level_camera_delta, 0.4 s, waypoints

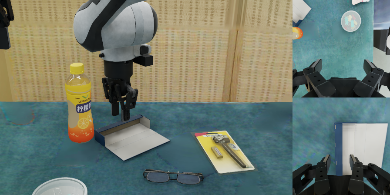R -71 397 825, 0 100 -1, 62 -1 -78, 40. L -256 148 533, 0 100 1, -13 1 -99, 85. Camera 459, 0 39 92, 100 0 0

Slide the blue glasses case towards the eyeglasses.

R497533497500500501499
